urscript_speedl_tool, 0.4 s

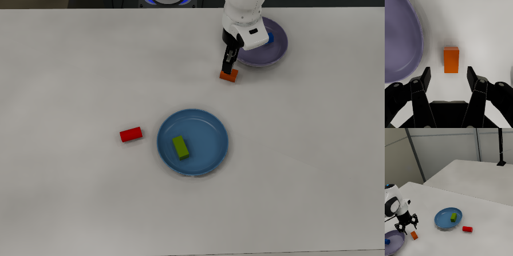R 130 792 562, 0 100 0, -33 0 -94, 63. Camera 859, 2 91 40, 100 -2 0

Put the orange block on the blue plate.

speedl(in_tool([0.001, -0.001, 0.073, 0.00, 0.00, 0.01]), a=5)
rq_move(70)
